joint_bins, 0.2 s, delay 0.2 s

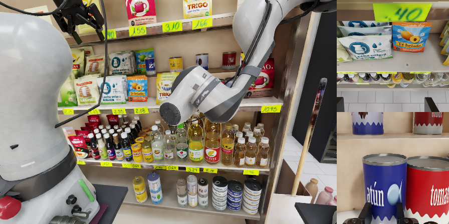R joints -12 58 61 -138 -141 66 142, 513 -20 33, 96 -27 -12, -27 -96 0, 31. L joints 5 -64 6 -162 1 125 7, 345 362 288, 46 -1 -89, 0 -100 1, 88. Camera -195 -13 242, 90 21 -38, 18 -98 -10

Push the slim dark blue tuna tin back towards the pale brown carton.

127 129 128 128 127 128 127 91 128 128 128 128 128 128 128 255
